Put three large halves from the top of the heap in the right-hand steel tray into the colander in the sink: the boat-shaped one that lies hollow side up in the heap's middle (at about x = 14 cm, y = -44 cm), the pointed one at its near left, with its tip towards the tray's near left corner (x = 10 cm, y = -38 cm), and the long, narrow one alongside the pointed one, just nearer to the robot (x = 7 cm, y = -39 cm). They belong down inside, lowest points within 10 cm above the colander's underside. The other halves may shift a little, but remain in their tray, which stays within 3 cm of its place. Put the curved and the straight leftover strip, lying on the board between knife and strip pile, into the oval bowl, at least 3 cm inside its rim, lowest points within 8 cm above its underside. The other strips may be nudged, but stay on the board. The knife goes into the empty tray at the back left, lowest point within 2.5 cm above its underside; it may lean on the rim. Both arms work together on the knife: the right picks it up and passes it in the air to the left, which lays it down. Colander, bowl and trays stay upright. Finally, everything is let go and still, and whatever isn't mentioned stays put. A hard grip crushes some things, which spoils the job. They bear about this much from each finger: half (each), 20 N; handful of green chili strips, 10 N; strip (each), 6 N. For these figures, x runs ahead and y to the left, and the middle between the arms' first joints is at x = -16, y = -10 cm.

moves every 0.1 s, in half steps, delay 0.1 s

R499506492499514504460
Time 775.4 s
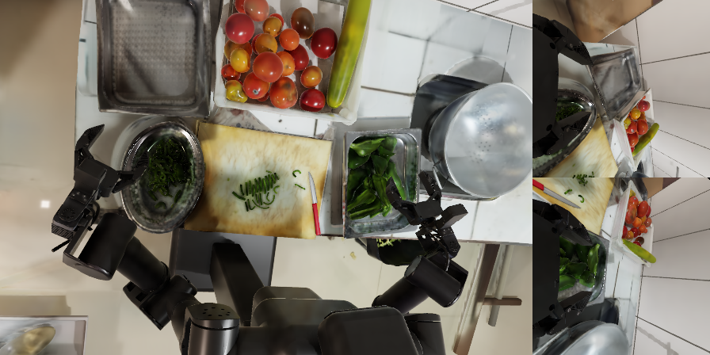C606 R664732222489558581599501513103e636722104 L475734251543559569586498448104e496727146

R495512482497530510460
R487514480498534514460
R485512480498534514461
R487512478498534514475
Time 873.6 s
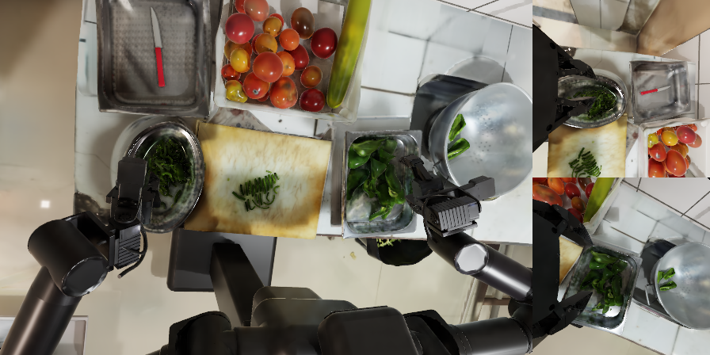C606 R655719219516597519530513406103e699649145 L480729225505594534599500484042e438659139

hold
hold
hold
hold
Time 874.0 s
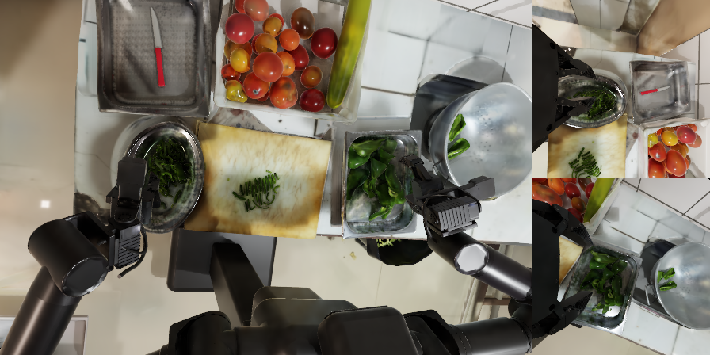C606 R655719219516597519530513406103e699649145 L480729225505594534599500484042e438659139

done
